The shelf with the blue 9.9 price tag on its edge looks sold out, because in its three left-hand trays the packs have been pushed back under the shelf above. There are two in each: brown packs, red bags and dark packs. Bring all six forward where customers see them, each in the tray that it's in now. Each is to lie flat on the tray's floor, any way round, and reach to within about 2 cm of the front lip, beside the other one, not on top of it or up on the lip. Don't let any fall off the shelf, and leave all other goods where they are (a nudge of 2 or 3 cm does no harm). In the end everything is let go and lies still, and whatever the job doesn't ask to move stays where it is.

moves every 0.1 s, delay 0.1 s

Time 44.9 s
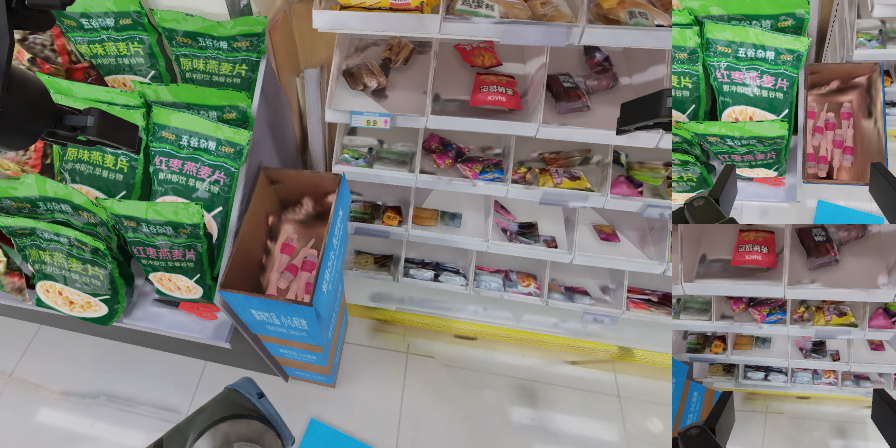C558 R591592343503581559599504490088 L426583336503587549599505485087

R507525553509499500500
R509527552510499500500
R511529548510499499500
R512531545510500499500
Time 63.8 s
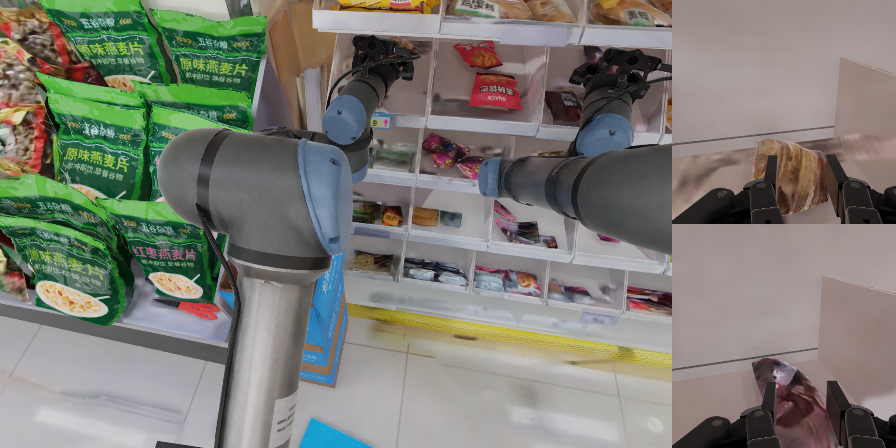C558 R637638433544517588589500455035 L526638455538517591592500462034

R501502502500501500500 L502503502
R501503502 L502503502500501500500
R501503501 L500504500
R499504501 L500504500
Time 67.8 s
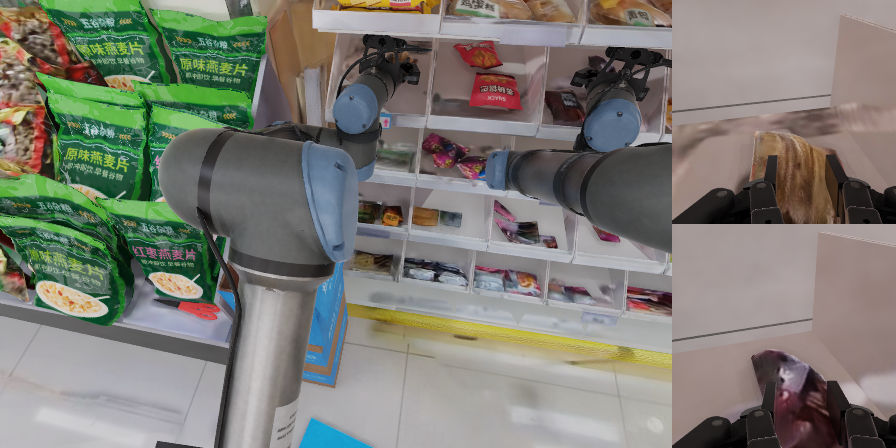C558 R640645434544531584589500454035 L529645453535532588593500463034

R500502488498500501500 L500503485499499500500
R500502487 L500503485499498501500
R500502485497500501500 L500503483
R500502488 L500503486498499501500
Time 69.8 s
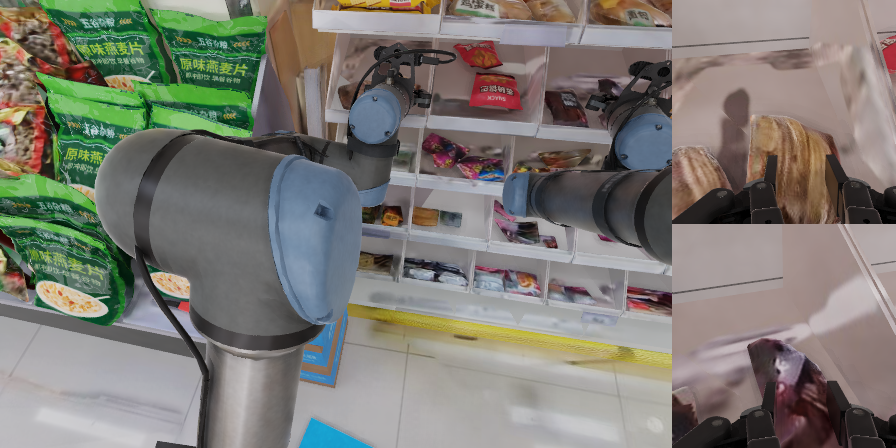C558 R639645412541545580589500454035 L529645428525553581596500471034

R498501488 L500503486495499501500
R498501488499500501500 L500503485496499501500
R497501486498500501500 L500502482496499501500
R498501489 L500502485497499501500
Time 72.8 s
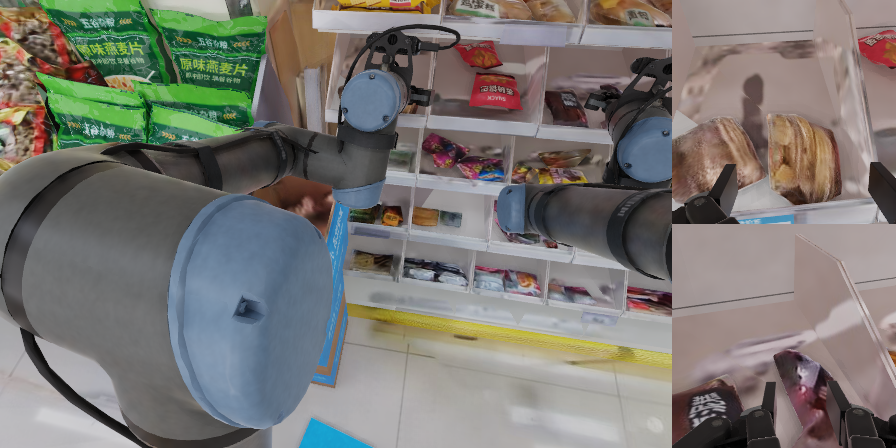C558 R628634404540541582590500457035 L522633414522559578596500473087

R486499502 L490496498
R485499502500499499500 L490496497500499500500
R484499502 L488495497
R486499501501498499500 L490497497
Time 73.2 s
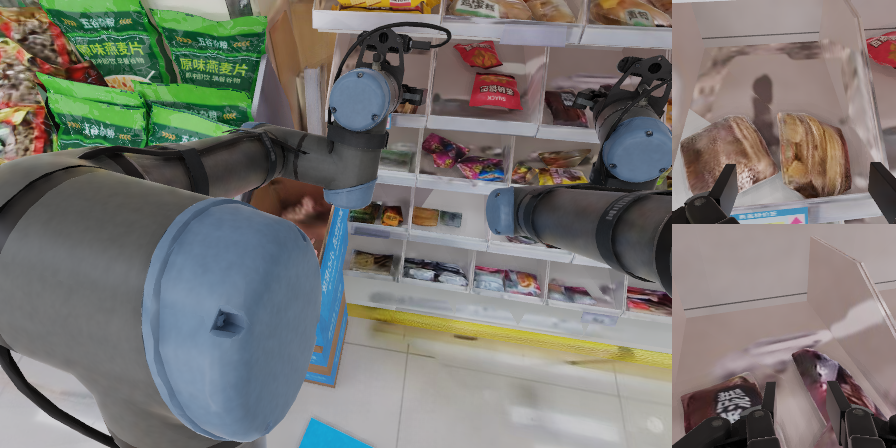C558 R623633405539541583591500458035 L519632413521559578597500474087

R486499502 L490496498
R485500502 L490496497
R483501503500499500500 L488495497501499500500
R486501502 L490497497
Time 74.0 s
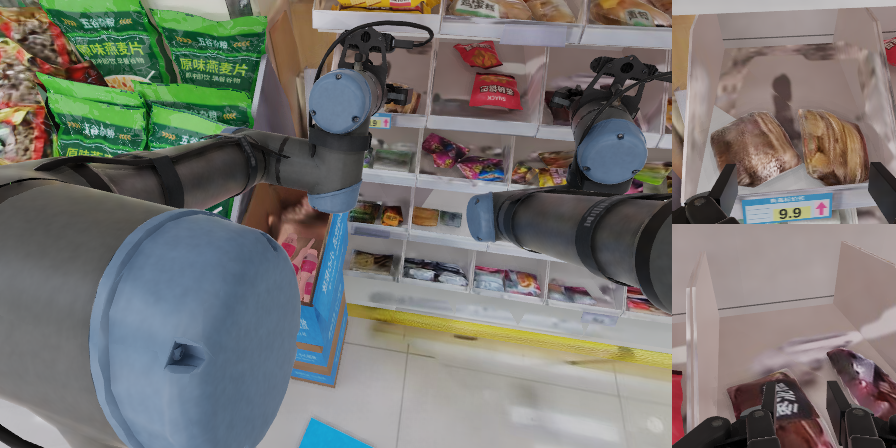C558 R612632406536539585592500461035 L511628411520558579597500475087

R486500502 L490497498
R486499502501498499500 L490497497500499500500
R483499502 L488495496
R486499502 L490496497
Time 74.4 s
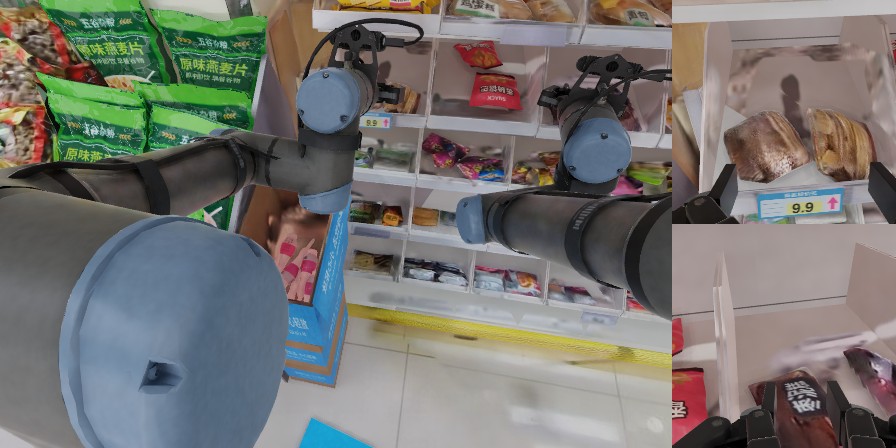C558 R607631407535537586593500463035 L508627410520558579597500476087

R485502503 L489496497
R485501503500499500500 L490497497
R484500504 L488496497
R486501503501498500500 L490497498500499500500
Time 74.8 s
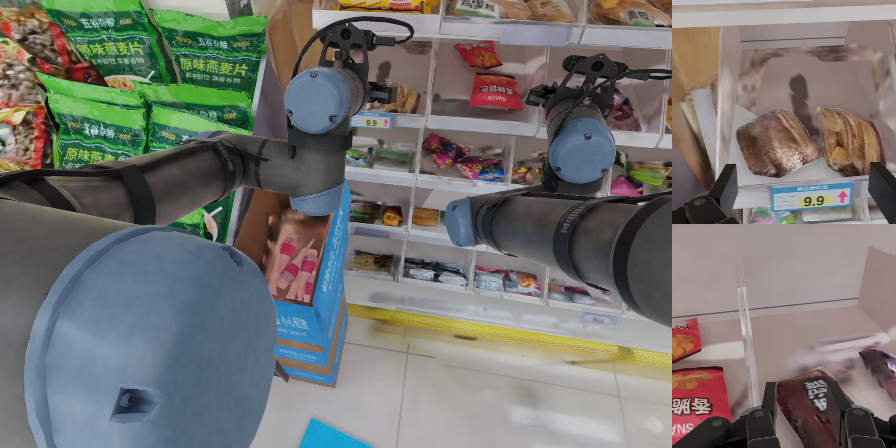C558 R602631408534537586593500464035 L504625409520558579597500476087

R486501504 L490497498
R485501504 L490497497
R484501504500499500500 L488495497
R486501504 L490496497
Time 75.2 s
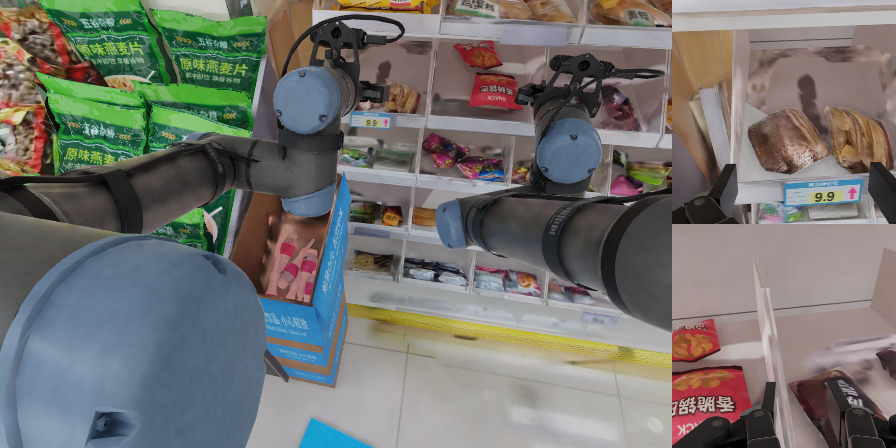C558 R597631410533536587594500465035 L500624408519558579597500477087

R487502505501498499500 L490496497
R485502506 L490497497500499500500
R484502506 L488496496
R486502505500499500500 L490497497
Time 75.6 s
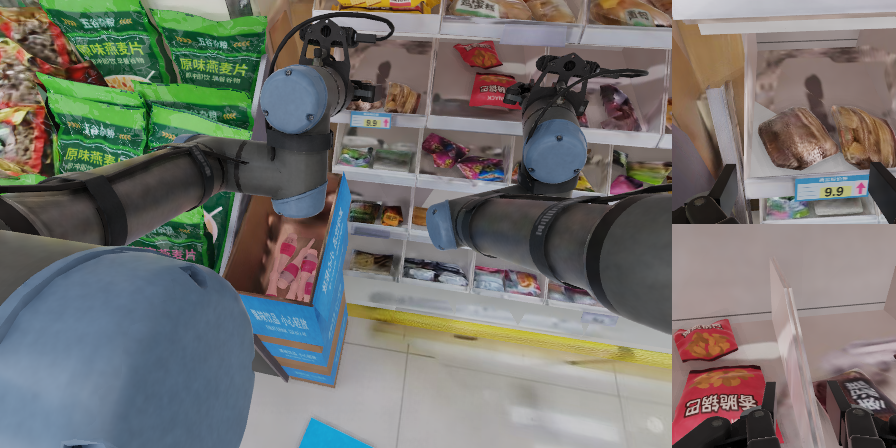C558 R591631411531535588594500467035 L497623406518558580597500478087

R488504506 L489496497
R488505507500498500500 L490497498
R486505508 L489496497
R488506507501498500500 L491497497500499500500
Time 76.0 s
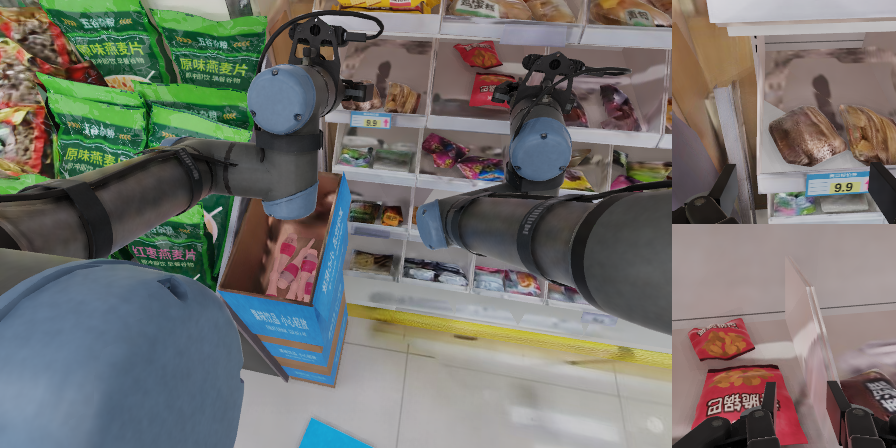C558 R587632414530535589595500468035 L493621405518558580598500478087

R490506507 L491497497
R493507507500498500500 L492497498
R493506507 L492497498
R493507506 L493498498
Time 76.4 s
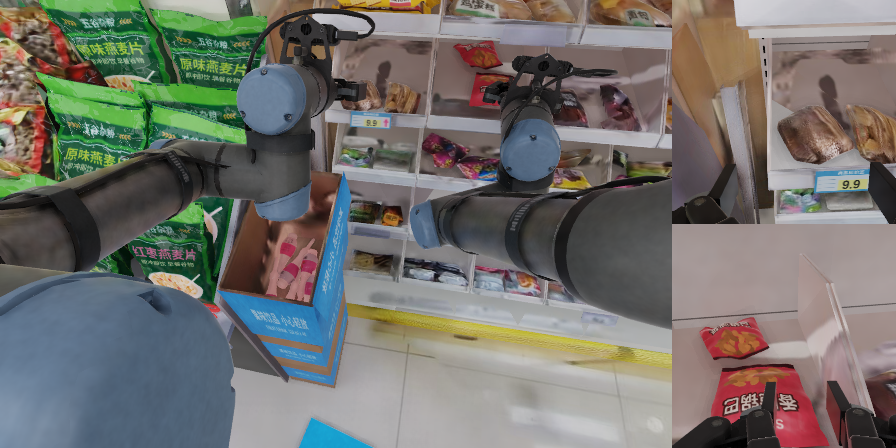C558 R584634416528535590595500470035 L490620404517558580598500479087

R494506506500499500500 L493498498
R495506505 L494498499
R496504504 L496499499
R497504503 L496500499
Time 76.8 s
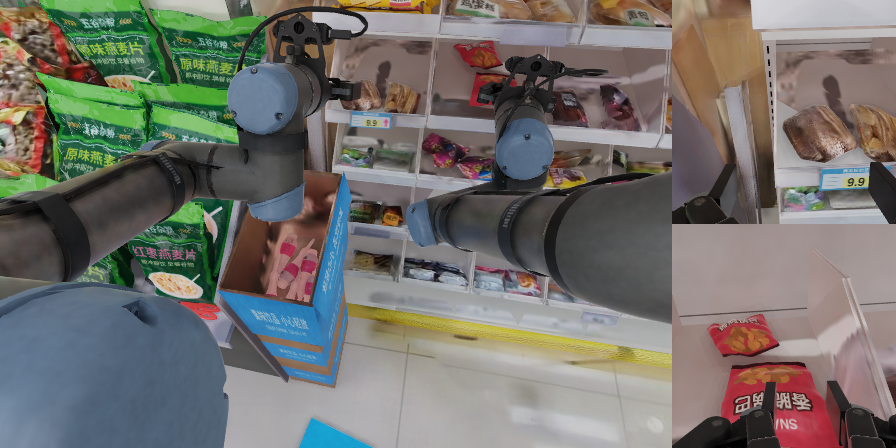C558 R582635418527534590596500471035 L488619404517557580598500479087

R497504504 L496500499
R497505504500499500500 L496499499
R497504503 L496499499500499500500
R497504503 L497499499
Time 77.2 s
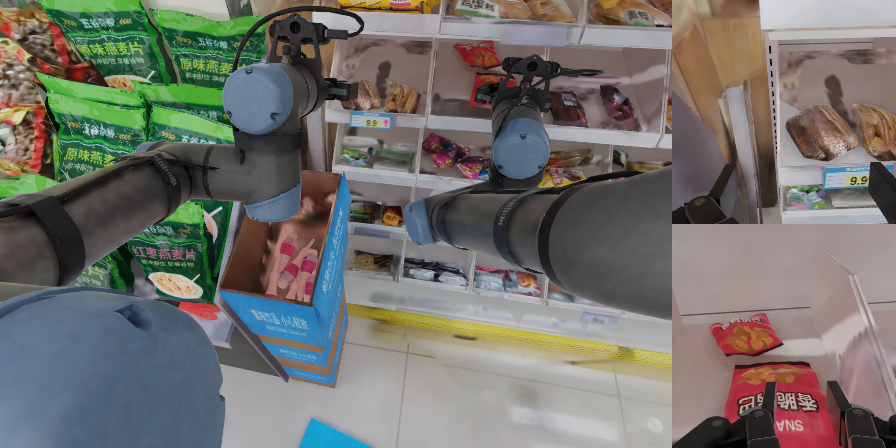C558 R581636419526534590596500472035 L487618403517557580598500479087

R498504503 L496500500
R498504503 L497499500
R498503502 L497500500
R498503502500499500500 L498499499
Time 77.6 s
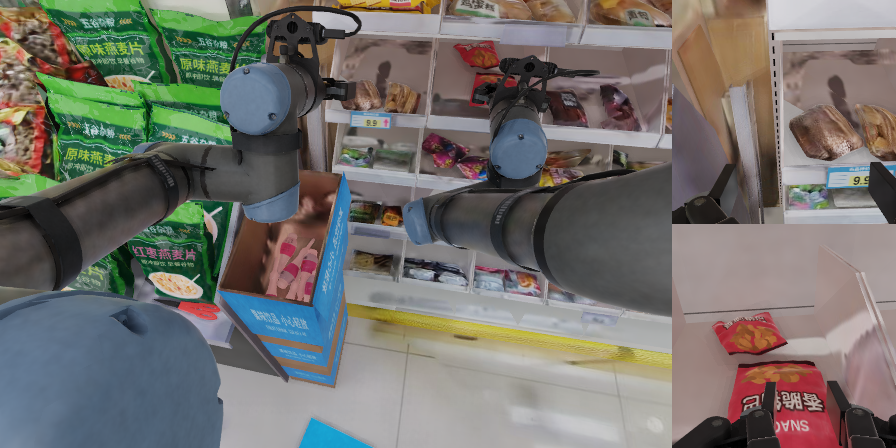C558 R581636420526534590596500472035 L486618403517557580598500480087

R498503502 L498500499
R498503502 L498500499
R499503502 L498500500
R499504502 L497500500
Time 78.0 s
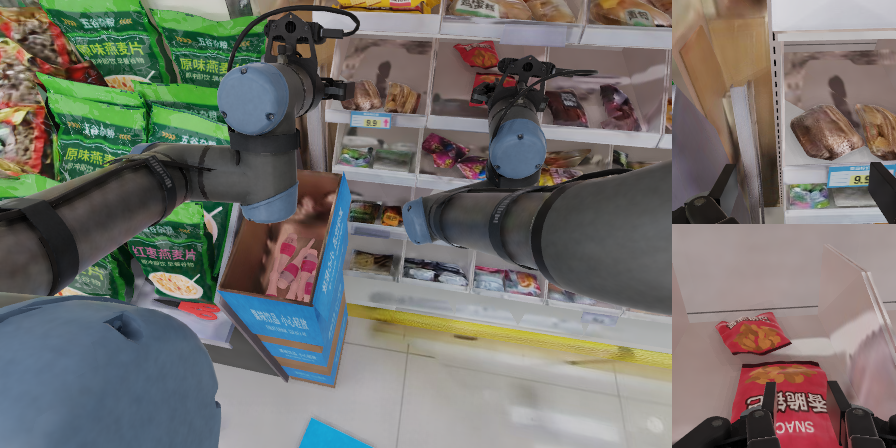C558 R580637421525534590596500473035 L486618403517557580598500480087

R498504502 L497500500
R498503502 L497500500
R498503502 L498500499
R498503502 L498500499
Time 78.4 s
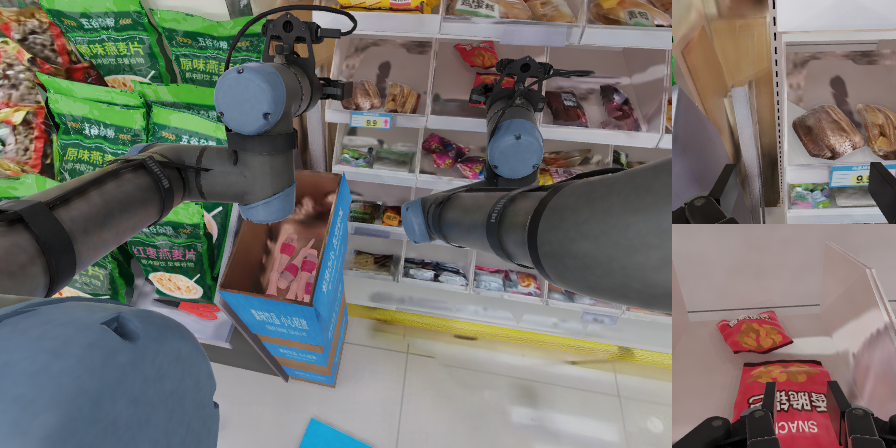C558 R579638421525534590596500473035 L485617403517557580598500480087

R498503501
R499502500
hold
hold
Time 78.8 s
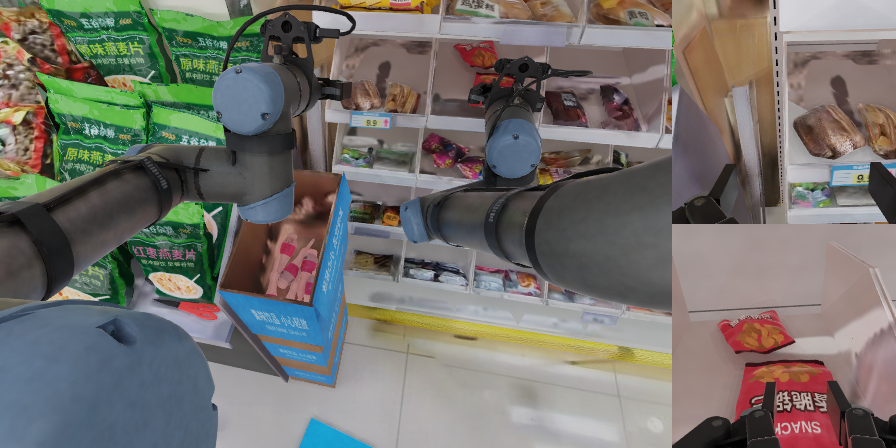C558 R579638421525534590596500473035 L484617402517557580598500480087

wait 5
R501502506501499500500
R502504512
R503504514
R503503513501500499500
R503504514
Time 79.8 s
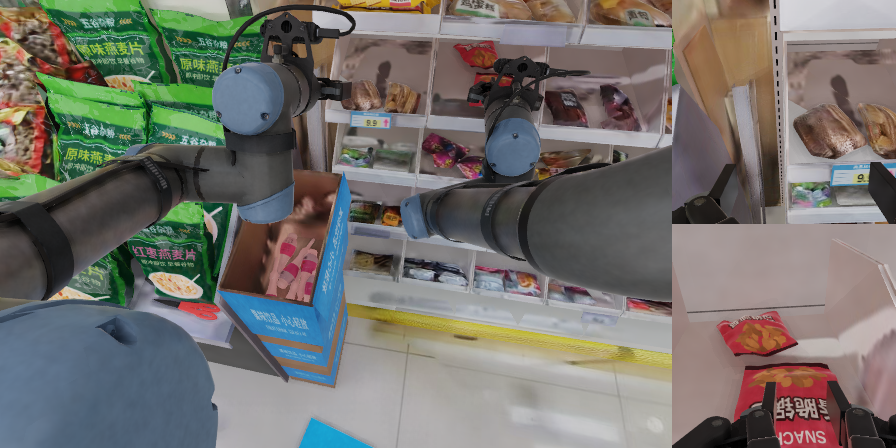C558 R580640425525533591596500474035 L484617402517557580598500480087

R503503513
R504504513499500501500
R503505512
R503507512496500501500
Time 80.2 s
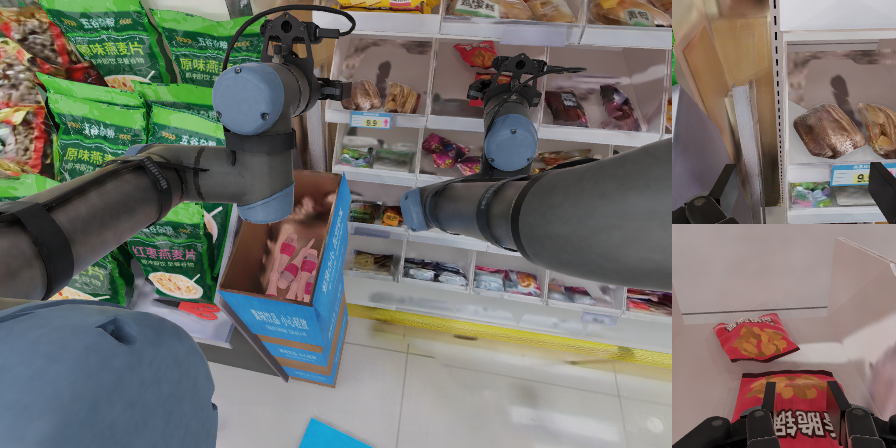C558 R581641430525534591596500474035 L484617402517557580598500480087

R502509508495500501500
R501510504495500501500
R500508502497500501500
R494505498497499501500
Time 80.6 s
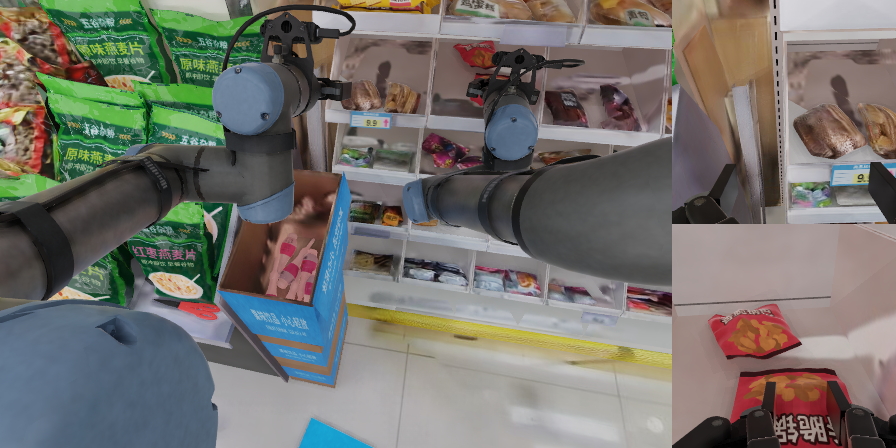C558 R581644432524538589596500474035 L484617402517557580598500480087

R488504496496498501500
R483504493496497501500
R486504495497498500500
R486504494497498500500
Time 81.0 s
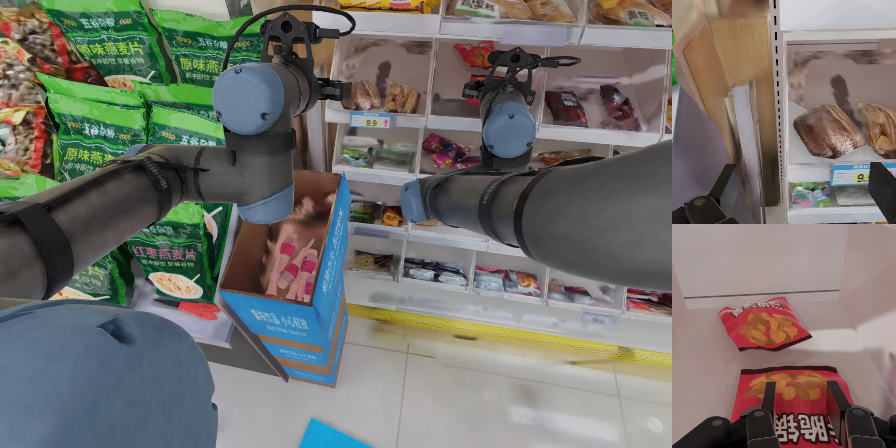C558 R577644431522541588597500476035 L484617402517557580598500480087

R485504494497497500500
R482504493497497500500
R485504494498497500500
R485504494498498500500
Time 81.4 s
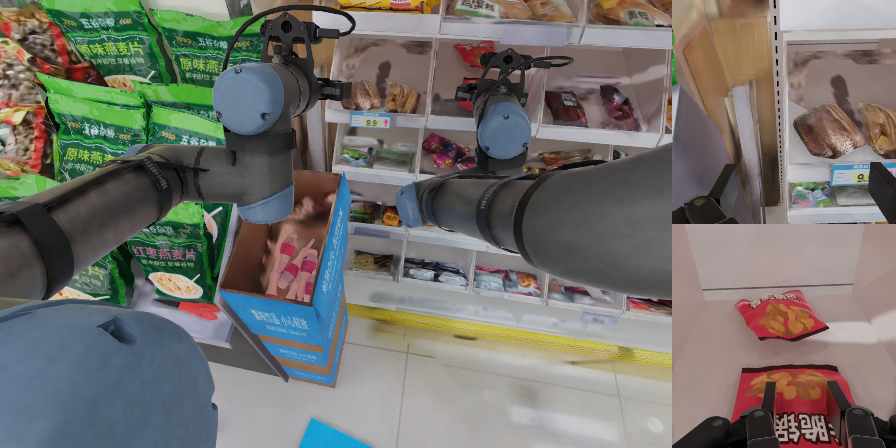C558 R572644429520543588598500478035 L484617402517557580598500480087

R485504493498497500500
R482504493498497500500
R485504494498497500500
R485504494498497500500
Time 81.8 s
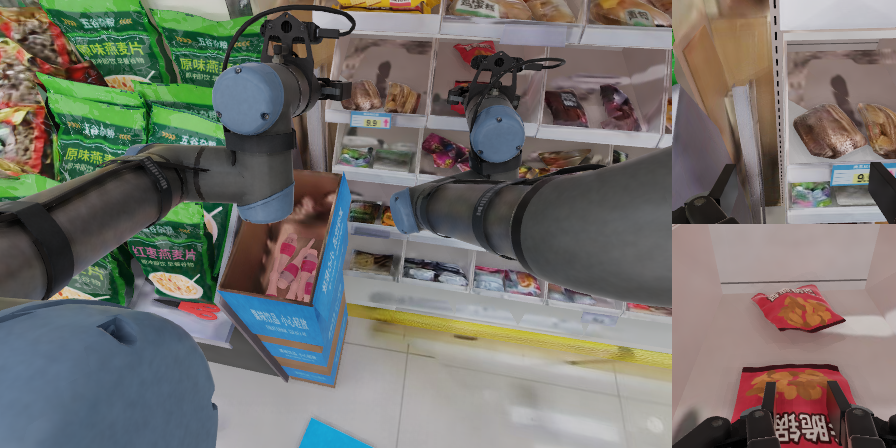C558 R567644426517544588598500481035 L484617402517557580598500480087

R485504493498497500500
R483504493498497500500
R485504494498498500500
R486504494498498500500
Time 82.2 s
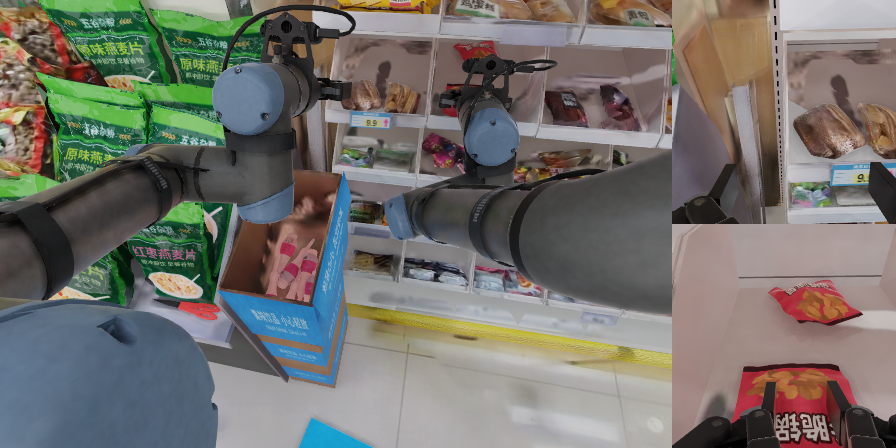C558 R563644424515545588599500483035 L484617402517557580598500480087

R487504494498498500500
R487504495498498500500
R488504496498498500500
R489504496498498500500
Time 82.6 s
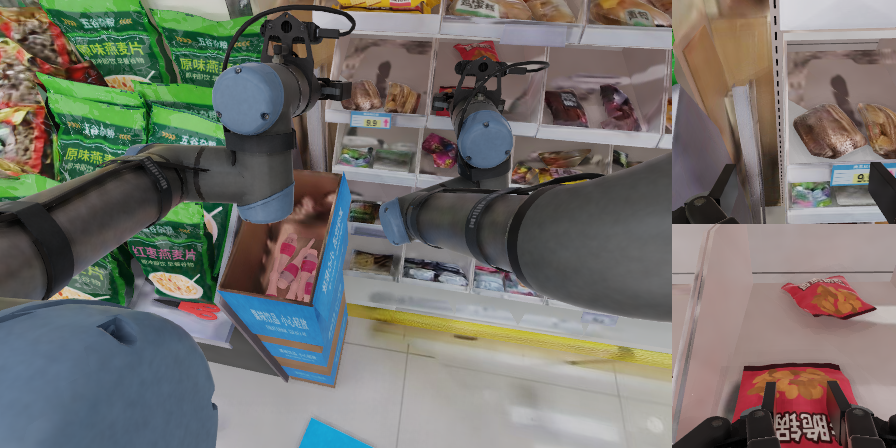C558 R559644423513545588599500485035 L484617402517557580598500480087

R491504496
R493498496
R496492497498499500500
R498487498
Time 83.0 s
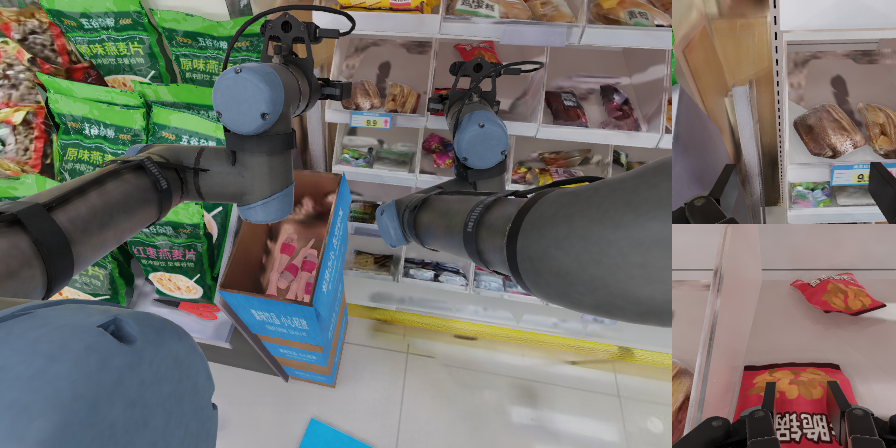C558 R557644422512547587599500486035 L484617402517557580598500480087

R499483499
R500485500499500500500
R500491500
R500496500
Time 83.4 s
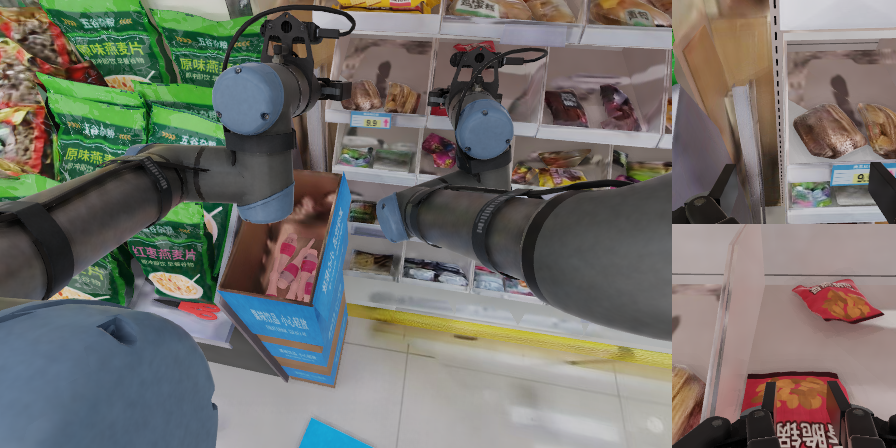C558 R556640421512549587599499487035 L484617402517557580598500480087

R500498500
R500498500
R500498500
R500498500
R500498500
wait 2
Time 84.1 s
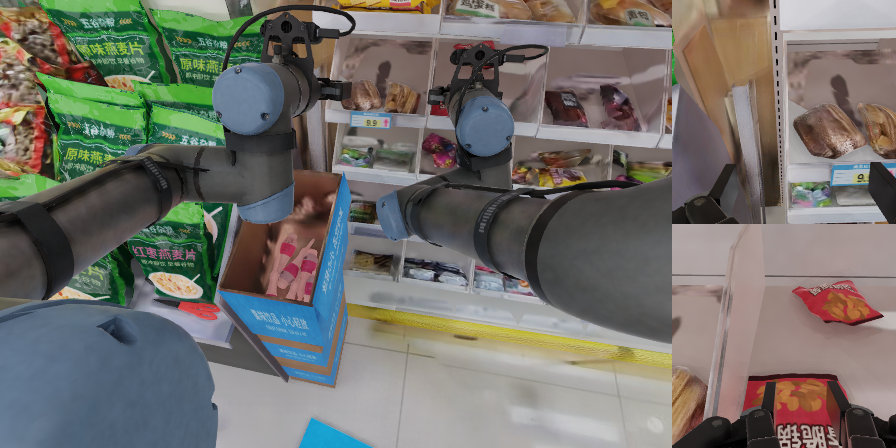C558 R556639421512548587599499487035 L484617402517557580598500480087

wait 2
R504500505503500500500
R507501510505501500500
R510502515507501499500
R508502513505501499500
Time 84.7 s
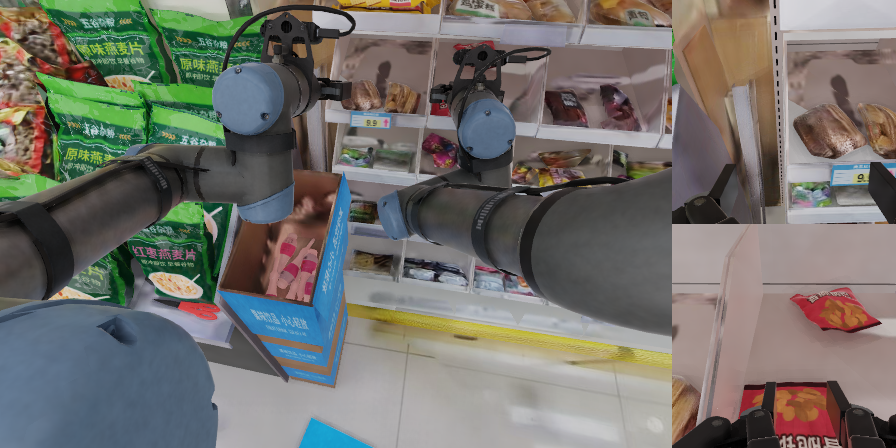C558 R558639424512544589599500486035 L484617402517557580598500480087

R509502513505501499500
R509502513505501499500
R510503514506501499500
R508503512505501499500
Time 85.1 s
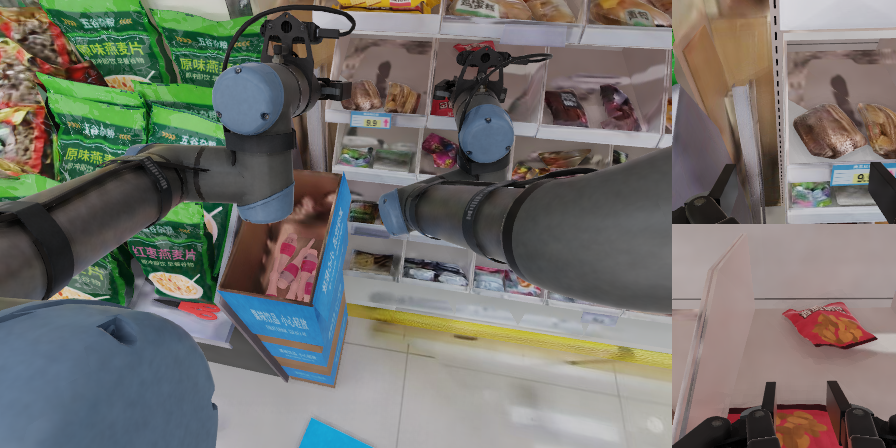C558 R561639429514538592599500485035 L484617402517557580598500480087

R508503513505501499500
R509502513505501499500
R510502514506501499500
R508502512505501499500
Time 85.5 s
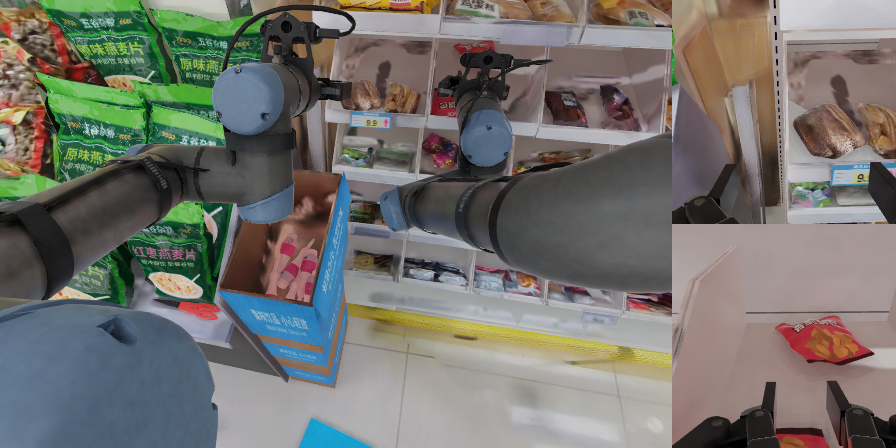C558 R564639433515531594599500484035 L484617402517557580598500480087

R508502513504500499500
R509501514504501499500
R510501514504501499500
R508502513504501499500
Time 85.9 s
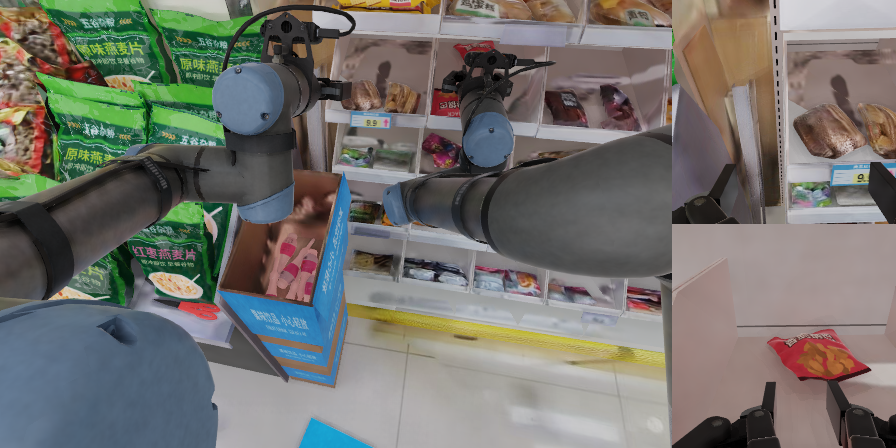C558 R567639438516526595599500483035 L484617402517557580598500480087

R508501511503500499500
R506501511
R506501510502501499500
R506501509
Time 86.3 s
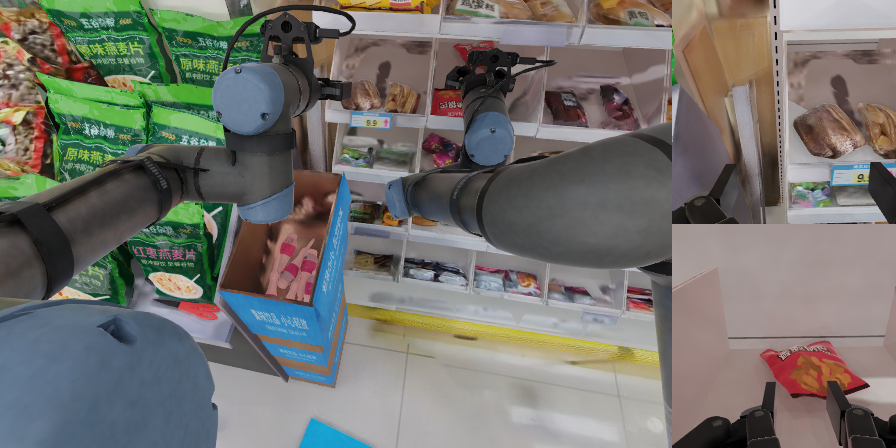C558 R570639442517522596599500483035 L484617402517557580598500480087

R506501508502501499500
R505500507
R503501506
R503501505501500500500
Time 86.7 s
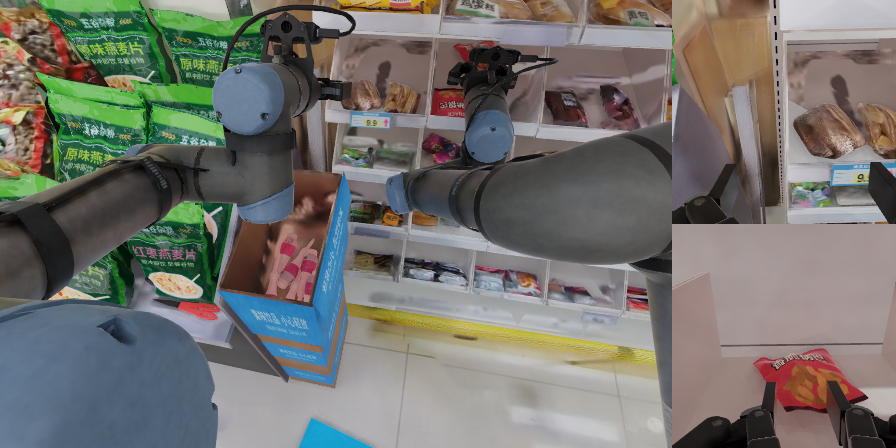C558 R571639444518520596598500482035 L484617402517557580598500480087

R503502505
R503501505
R503500504
R503501504501501500500
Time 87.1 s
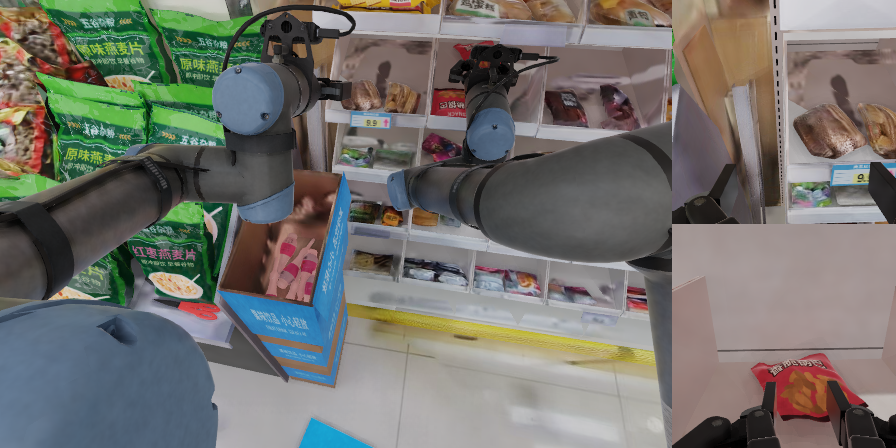C558 R572638446518519596598500482035 L484617402517557580598500480087

R502501504
R502501503
R501501503
R502502503
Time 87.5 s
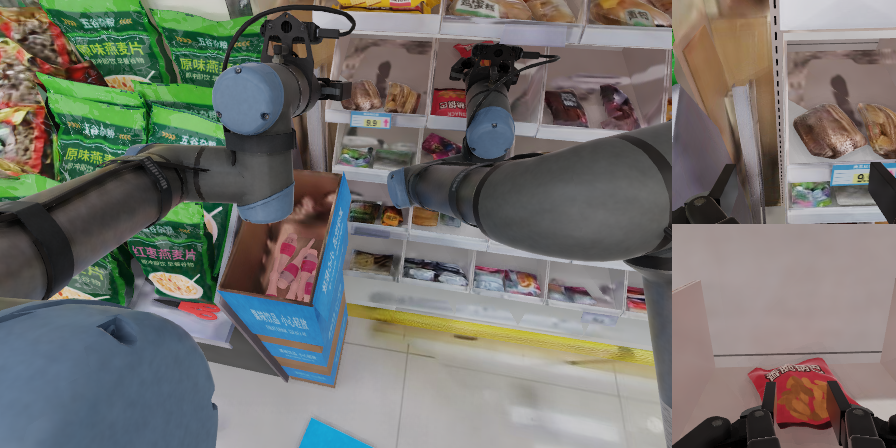C558 R573638447518518597598501481035 L484617402517557580598500480087

R502502503
R502502502
R501502502
R502501503500500499500
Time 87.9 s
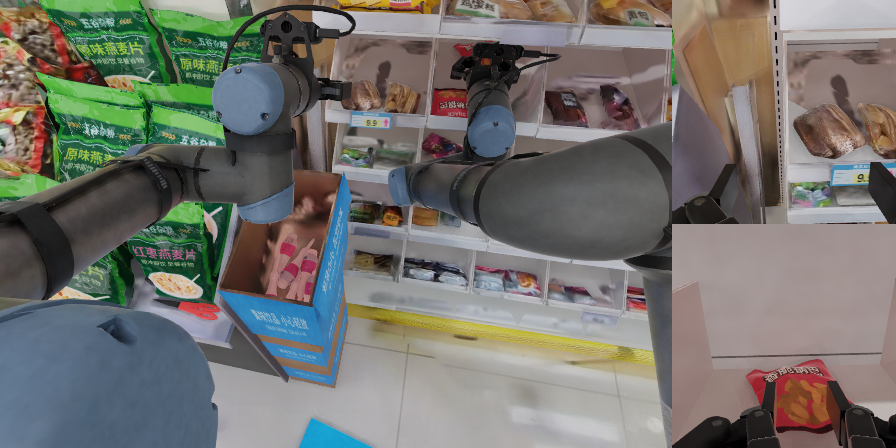C558 R574638448518518597598501481035 L484617402517557580598500480087

R502501503
R502501503
R501502503
R501502503501500500500
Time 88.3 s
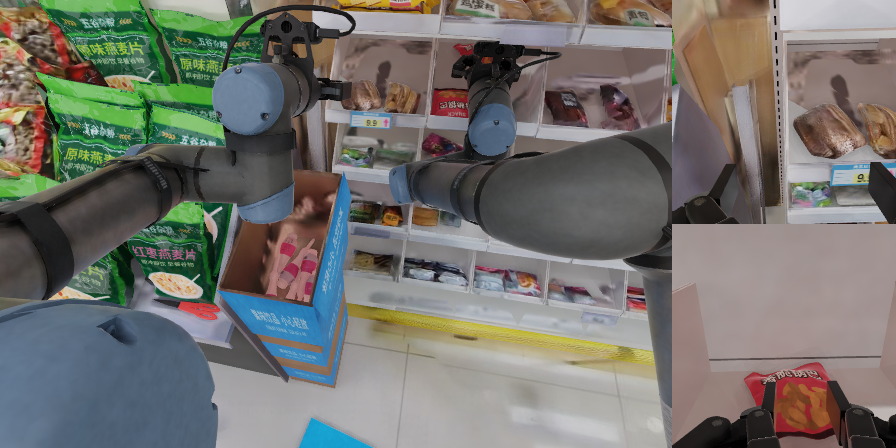C558 R574638449519518597598500481035 L484617402517557580598500480087

R502502502
R501502501
hold
hold
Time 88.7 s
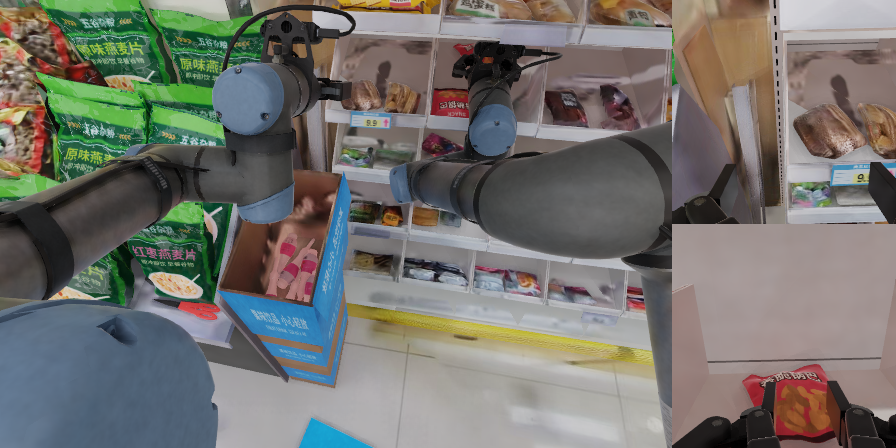C558 R575638449519517597598500481035 L484617402517557580598500480087

hold
hold
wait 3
R501501506499500500500
R503502512
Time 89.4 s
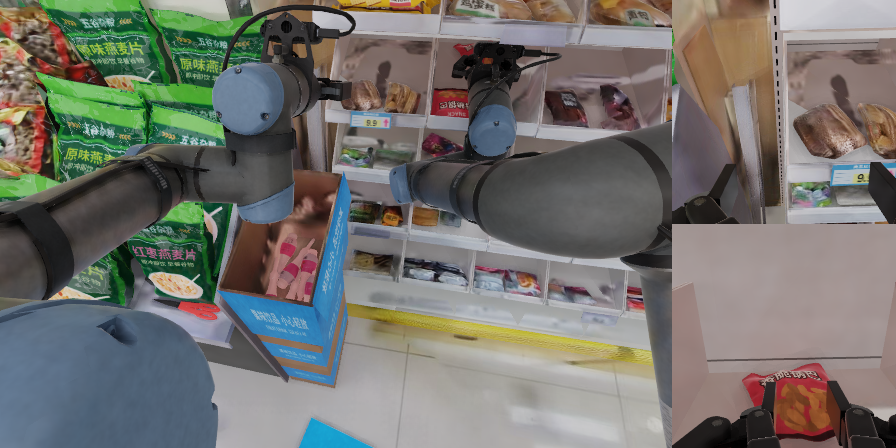C558 R575638450519517597598500481035 L484617402517557580598500480087

R504503515498500500500
R505504514497501501500
R504505514496500501500
R504505514497500501500
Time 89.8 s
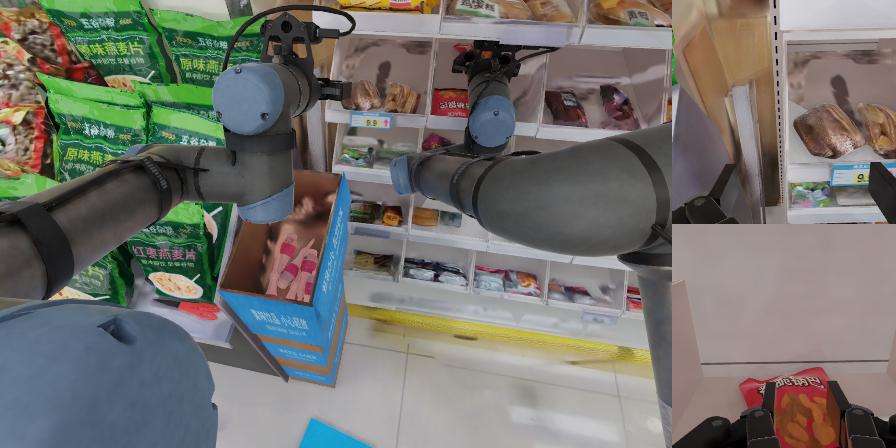C558 R576639455519521596598500481035 L484617402517557580598500480087

R504506514496500501500
R504506514495500501500
R503508511494500501500
R503510508494500501500
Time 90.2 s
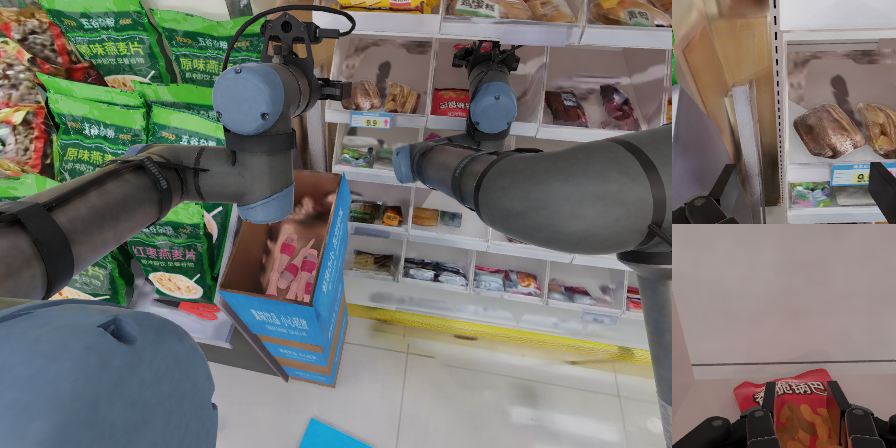C558 R577641460518526595598500481035 L484617402517557580598500480087

R502511503494500501500
R502511501495500501500
R503507493497502501500
R505505488498504500500
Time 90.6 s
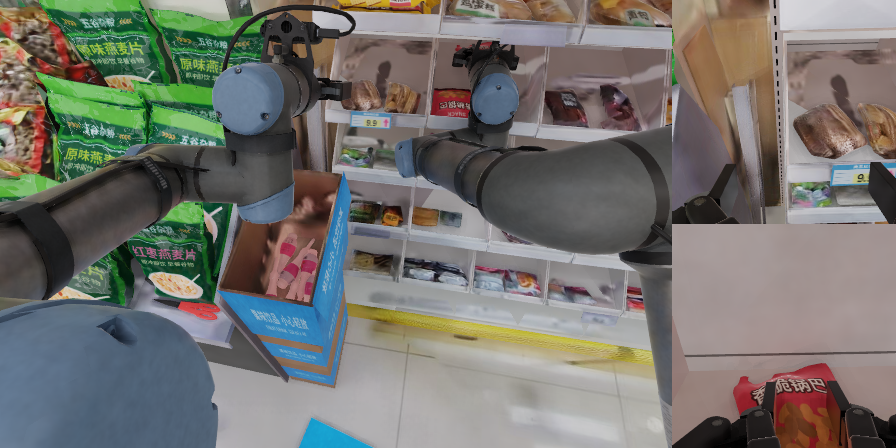C558 R577644461518531593598500481035 L484617402517557580598500480087

R507504483499505500500
R505504486499503500500
R505505485499503500500
R505504485498503500500
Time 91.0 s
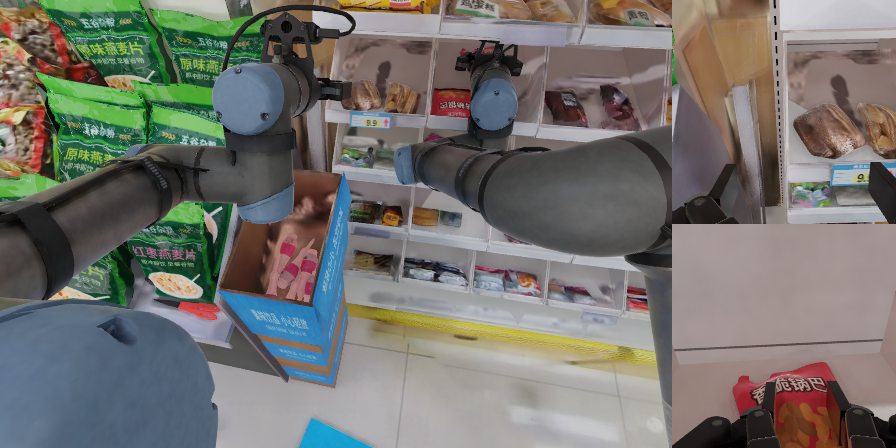C558 R579644456523531592597500476035 L484617402517557580598500480087

R506504483499504500500
R505504485499504500500
R504504485499504500500
R504504484499504500500
